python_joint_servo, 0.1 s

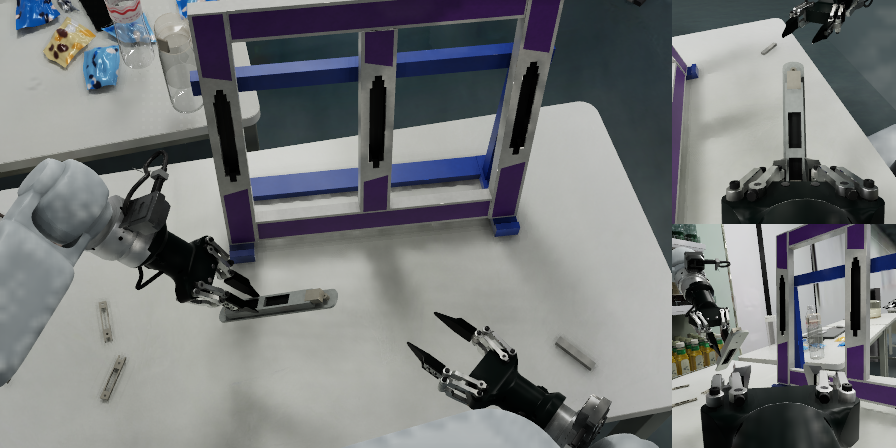R joints -102 58 44 123 38 3 -28, 396 -199 180, 83 56 -1, 55 -83 -10, 60. L joints -23 -57 59 -68 -37 4 80, 510 9 167, -28 -62 -73, -91 42 0, 20. Camera -7 45 1158, 52 -15 -84, -28 -96 0
right.servo_j([-1.786, 1.004, 0.774, 2.144, 0.658, 0.056, -0.487])
right.gripper.move(0.060)
left.servo_j([-0.399, -0.992, 1.021, -1.189, -0.653, 0.072, 1.395])
left.gripper.move(0.020)

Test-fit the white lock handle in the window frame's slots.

right.servo_j([-1.652, 0.922, 0.744, 2.010, 0.791, 0.098, -0.692])
right.gripper.move(0.052)
left.servo_j([-0.346, -0.920, 0.956, -1.239, -0.807, 0.092, 1.370])
left.gripper.move(0.000)
